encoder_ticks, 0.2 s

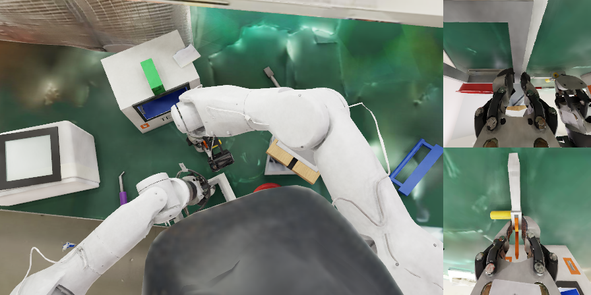R joints 8 -94 -53 -61 -113 -34 -40, 414 -36 28, -10 -2 -99, -11 99 0, 19. L joints 49 -57 -18 -106 -128 17 57, 281 6 45, 5 -42 -91, 99 11 0, 12. Camera 179 -8 1038, 19 -7 -98, -34 -94 0
2137,978,1449,1348,764,1663,1597,19,2610,1396,1848,846,589,2242,2700,12

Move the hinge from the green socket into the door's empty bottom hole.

2131,973,1445,1356,762,1665,1594,0,2610,1396,1848,846,589,2242,2700,0
